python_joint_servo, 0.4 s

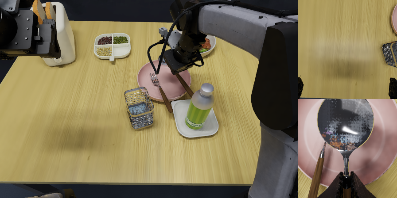R joints 19 116 97 -54 -4 -11, 426 -52 107, 24 14 -96, 49 -87 -1, 10. L joints 13 77 98 -85 6 10, 272 261 311, 44 0 -90, 4 -100 1, 94. Camera -23 28 572, 58 1 -81, 1 -100 0
right.servo_j([0.331, 2.033, 1.685, -0.944, -0.064, -0.184])
right.gripper.move(0.010)
left.servo_j([0.234, 1.347, 1.707, -1.476, 0.103, 0.168])
left.gripper.move(0.094)

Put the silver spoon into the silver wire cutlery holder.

right.servo_j([0.380, 1.744, 1.488, -0.659, -0.138, -0.175])
right.gripper.move(0.000)
